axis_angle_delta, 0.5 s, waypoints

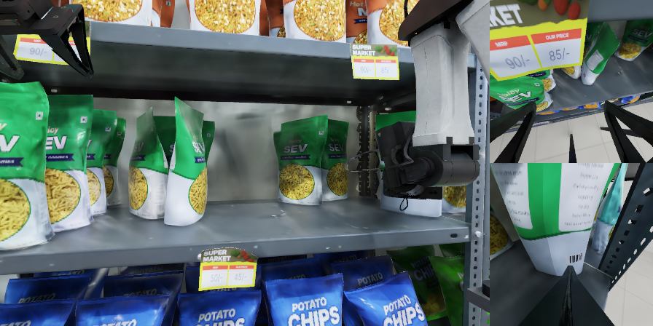R 321 -429 84, 58 -80 -18, -80 -59 3, 0. L 199 278 277, 83 -15 -55, -18 -98 0, 97. Camera -150 64 156, 99 -16 -3, -16 -99 0

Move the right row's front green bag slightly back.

right position: -2.2 -2.2 0.9; rotation: -0.10 -0.14 -0.99 8.6
left position: 0.0 0.0 0.0; gripper: 9.8
